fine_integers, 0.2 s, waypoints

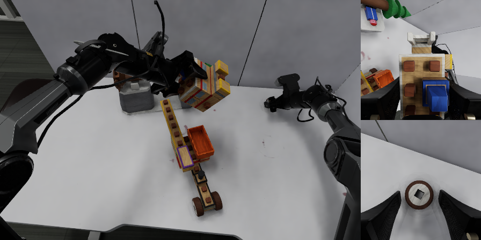R 603 -311 29, 57 22 -79, 37 -93 0, 66. L 413 2 294, 31 -75 -58, 4 -60 80, 63. Camera 13 -10 697, 57 6 -82, 11 -99 0
60305,-31070,2901,-28162,-5391,-9579,6585,41262,229,29391,21989,2123,3238,6311

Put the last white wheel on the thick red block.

60638,-30792,2272,-28150,-5304,-9493,6502,41260,229,29384,21990,2123,3237,2157
